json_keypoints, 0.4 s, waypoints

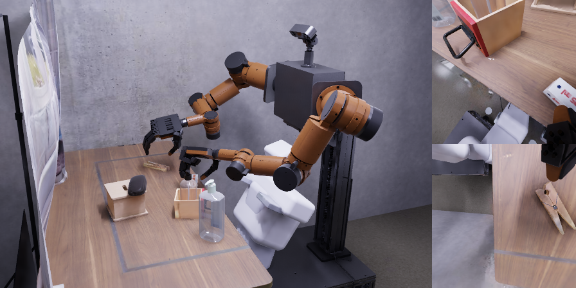R 544 -343 119, -6 -23 -97, -77 63 -10, 101, tips -93 -62 158, -141 -168 151, -116 -189 148, -38 -91 42, -19 -109 35. L 448 -91 61, 21 15 -97, 94 -32 16, 61, tips -96 72 151, -110 135 156, -87 154 152, -37 91 42, -18 109 36. Camera 987 1677 902, -32 -88 -34, -94 34 0
{"right": {"points": [551.3, -315.7, 236.0, 590.5, -381.1, 125.5, 497.7, -304.9, 113.3], "thumb": [-93.3, -61.7, 158.2], "index": [-140.6, -168.2, 150.5], "middle": [-116.1, -188.8, 147.9], "ring": [-37.8, -90.6, 41.7], "little": [-18.6, -109.1, 35.1]}, "left": {"points": [422.3, -109.4, 176.5, 485.6, -103.9, 67.0, 410.2, -78.3, 54.4], "thumb": [-96.4, 72.2, 150.6], "index": [-110.4, 135.1, 155.7], "middle": [-86.8, 153.6, 151.7], "ring": [-37.0, 90.5, 42.1], "little": [-17.9, 108.8, 35.5]}}

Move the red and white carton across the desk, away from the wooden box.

{"right": {"points": [551.1, -315.5, 236.2, 590.1, -380.8, 125.6, 497.8, -305.0, 113.5], "thumb": [-92.7, -62.0, 158.0], "index": [-140.5, -168.2, 150.6], "middle": [-116.7, -189.4, 147.7], "ring": [-37.7, -90.7, 42.3], "little": [-18.6, -109.2, 35.5]}, "left": {"points": [418.7, -63.4, 204.7, 481.2, -58.0, 94.9, 406.6, -32.9, 82.6], "thumb": [-96.6, 72.4, 150.5], "middle": [-86.8, 153.7, 151.7], "ring": [-37.2, 90.7, 42.2], "little": [-18.0, 109.0, 35.4]}}
